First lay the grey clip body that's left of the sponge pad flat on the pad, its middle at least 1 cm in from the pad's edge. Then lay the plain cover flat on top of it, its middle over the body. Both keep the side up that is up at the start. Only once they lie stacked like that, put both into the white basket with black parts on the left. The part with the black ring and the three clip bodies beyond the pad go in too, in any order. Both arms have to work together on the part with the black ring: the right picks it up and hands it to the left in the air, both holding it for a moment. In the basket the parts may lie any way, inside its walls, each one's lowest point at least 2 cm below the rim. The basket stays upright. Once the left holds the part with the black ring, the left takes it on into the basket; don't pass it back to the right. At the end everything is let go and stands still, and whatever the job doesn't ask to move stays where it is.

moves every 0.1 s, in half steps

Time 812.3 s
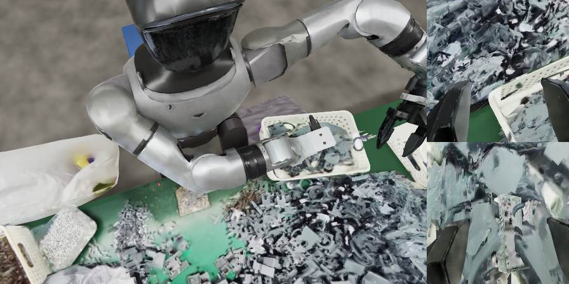C574 R568658290554582519535499406055e502606270 L599626284472557423406499534049e571587334

hold
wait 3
R490468497
R479434492
R456410481502502499500
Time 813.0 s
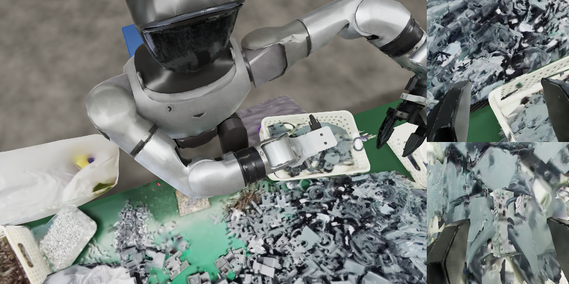C574 R566654289554582518535497406055e501605268 L599626284472557423406499534049e571587334

R437408473502504499500
R428436468502506499500
R429462471504506499500
R432478463502508499500
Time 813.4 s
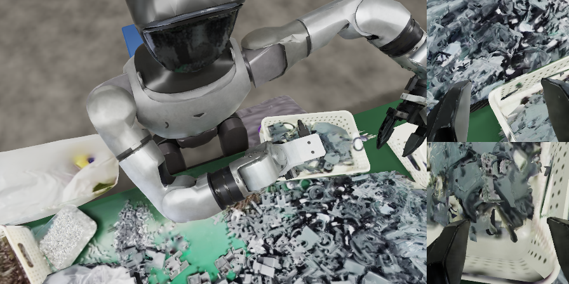C574 R554644282554583516530498405055e492606258 L599626284472557423406499534049e571587334

R459484477
R461488478501504496500
R451492467501508496500
R437494452501510498500
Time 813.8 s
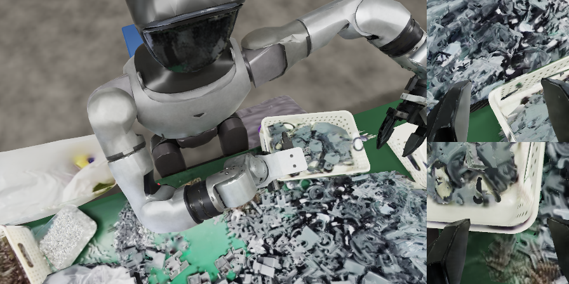C574 R543644274555582512524499403055e482609253 L599626284472557423406499534049e571587334

R462490474
R464492473501510496500
R455496462501520496500
R452498457501522498500
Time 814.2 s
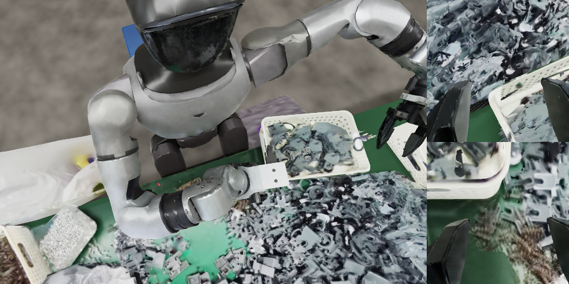C574 R536644268556583508517499401055e473610251 L599626284472557423406499534049e571587334

R455496455501524498514
R452498450501528498514
R461498457501526496508
R462498458499526496500
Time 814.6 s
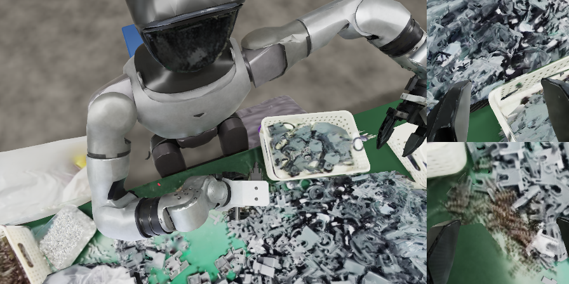C574 R526646259556583499499499400069e462612252 L599626284472557423406499534049e571587334

R459500448499530496500
R460500451499528498500
R462498451499528496500
R456500443497530497500
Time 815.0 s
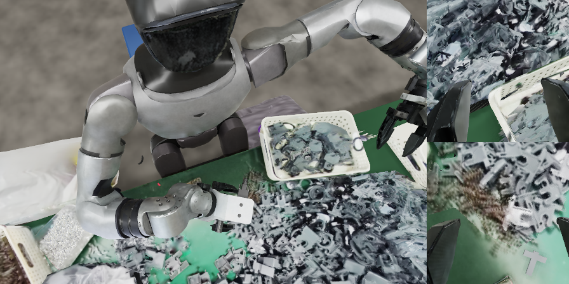C574 R518648251554583490482500402069e453613254 L599626284472557423406499534049e571587334

R461500449497526497500
R462500447497528497500
R456502443497532497500
R459502448497528497500
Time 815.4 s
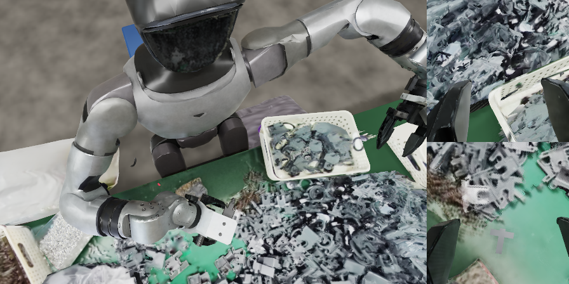C574 R509650243551584480465499406069e446613257 L599626284472557423406499534049e571587334

R458500444497528497500
R454502438497532497500
R456502443496530499500
R458500444497530497500
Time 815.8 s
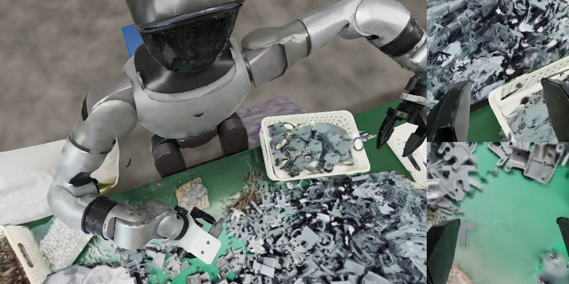C574 R502652235547584472449499414069e440612259 L599626284472557423406499534049e571587334

R452502438497532497500
R454502443498530499500
R456500445496528499500
R457500448496526499500
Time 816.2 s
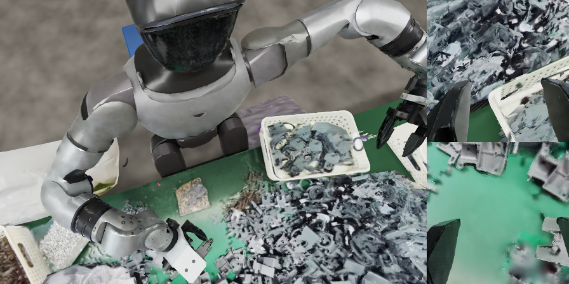C574 R494654227542584465436499423069e438612261 L599626284472557423406499534049e571587334

R457500450496526499500e491504510
R467498457496520499500e496506505
R471496464498518499500
R476496470498514501500
